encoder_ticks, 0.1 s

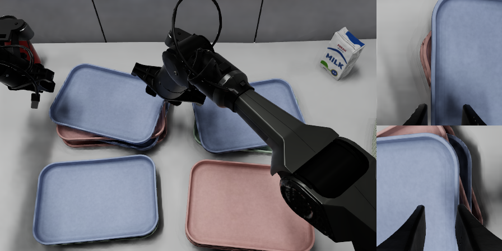R joints 38 134 -123 1 57 57, 445 48 112, 34 28 -90, -26 -89 -38, 22. L joints 12 117 -91 -23 58 30, 465 291 116, 26 -30 -92, -26 -94 24, 23. Camera 16 -11 724, 50 1 -87, -1 -100 -1
2475,3575,653,2058,2692,2692,22,2189,3377,1018,1789,2705,2394,23

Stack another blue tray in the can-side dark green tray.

2478,3582,665,2049,2670,2698,23,2193,3393,1029,1773,2689,2419,24
